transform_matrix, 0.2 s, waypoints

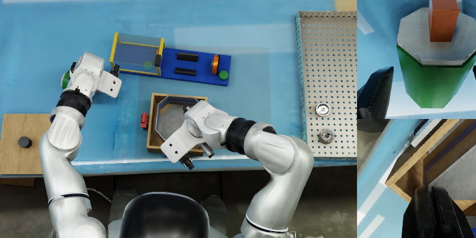R 248 -41 83, -5 2 -100, 69 72 -2, 3. L 371 267 38, 8 38 -92, -98 20 0, 67. Camera 81 -17 955, 24 2 -97, 10 -99 0
right matrix: -0.718 0.694 -0.053 0.248 0.694 0.720 0.022 -0.041 0.054 -0.021 -0.998 0.083; gripper: 0.003
left matrix: -0.184 -0.980 0.081 0.371 -0.903 0.201 0.380 0.267 -0.389 -0.004 -0.921 0.038; gripper: 0.067

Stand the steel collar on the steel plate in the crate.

right matrix: -0.722 0.690 -0.049 0.249 0.690 0.723 0.021 -0.040 0.050 -0.018 -0.999 0.069; gripper: 0.000
left matrix: -0.181 -0.980 0.081 0.371 -0.903 0.198 0.382 0.269 -0.390 -0.004 -0.921 0.027
